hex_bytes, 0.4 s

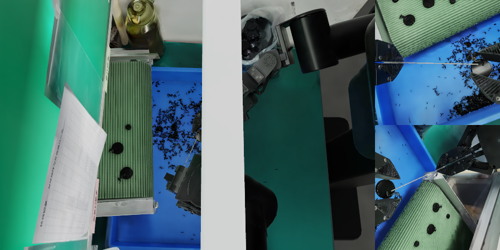R 36 868 205, -62 57 -53, -67 -3 74, 31. L -27 863 76, -24 97 8, 88 25 -41, 1. Camera 1122, 0 97 25, 100 0 0

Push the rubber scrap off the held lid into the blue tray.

800800800800800800CD16FD76F7FE800800800FFF
